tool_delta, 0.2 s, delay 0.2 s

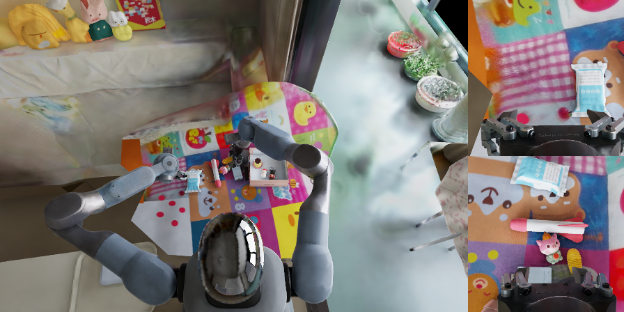R -35 1237 692, -27 96 1, -26 -8 96, 65. L -315 1196 578, -14 95 27, 99 13 5, 102. Camera 1348, -2 86 50, 100 2 0

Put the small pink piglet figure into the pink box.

R522497545502501488502 L500500500500500500501
